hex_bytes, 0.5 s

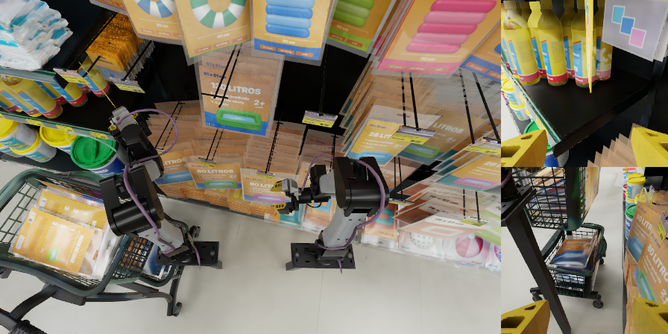R 77 859 272, -97 25 0, 2 5 100, 58. L -444 692 498, -63 10 77, 78 0 63, 57. Camera 1736, -1 91 42, 100 1 0

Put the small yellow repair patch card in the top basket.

800800800800800800600823848A7E7FB84482A647
